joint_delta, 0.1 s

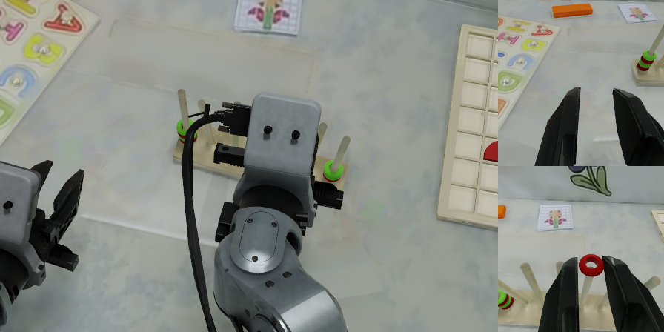R joints -47 11 17 -7 23 56 -44, 381 3 124, 91 3 -42, 3 -100 0, 17. L joints -2 17 14 -43 -19 55 -4, 294 194 86, 91 -7 -41, -7 -100 0, 25. Camera 117 -24 711, 34 9 -94, 24 -97 0

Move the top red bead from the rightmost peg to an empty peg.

R503500501500500500498486 L500500500500500500500499
